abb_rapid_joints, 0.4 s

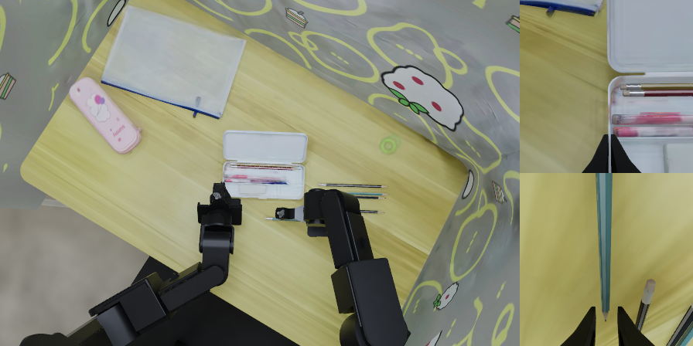R joints -67 7 91 -46 -37 74 62, 490 -90 20, 0 -28 -96, 86 48 -14, 16. L joints 5 1 -28 92 -10 57 -51, 425 167 24, 69 40 -60, 49 -87 -2, 2. Camera 395 41 1278, 9 5 -99, 53 -85 0
T_ROB_R: MoveAbsJ [-66.9,6.7,91.0,-46.0,-37.0,74.0,62.4], vmax, fine, tool0;
T_ROB_R: g_MoveTo 16.1;
T_ROB_L: MoveAbsJ [5.1,0.7,-28.1,91.9,-10.5,57.1,-51.0], vmax, fine, tool0;
T_ROB_L: g_MoveTo 1.7;

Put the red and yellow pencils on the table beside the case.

T_ROB_R: MoveAbsJ [-70.1,2.9,89.4,-47.9,-39.3,67.3,66.0], vmax, fine, tool0;
T_ROB_R: g_MoveTo 11.1;
T_ROB_L: MoveAbsJ [5.0,0.6,-28.1,91.8,-10.5,57.0,-51.6], vmax, fine, tool0;
T_ROB_L: g_MoveTo 0.0;
